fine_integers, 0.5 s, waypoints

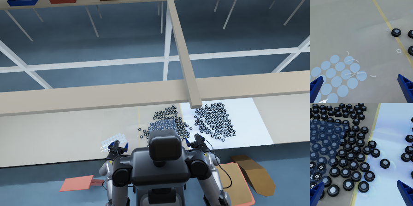R 242 -323 133, 78 21 -59, 27 -96 2, 102. L 243 316 123, 79 -22 -58, -27 -96 0, 102. Camera -95 21 1420, 49 -3 -87, -8 -100 -1
24231,-32346,13285,-26836,-3829,-13644,10220,24337,31574,12327,26630,-3661,13754,10220

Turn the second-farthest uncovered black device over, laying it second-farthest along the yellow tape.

26324,-28634,11102,-26128,-3742,-13103,10220,24337,31574,12327,26630,-3661,13754,10220
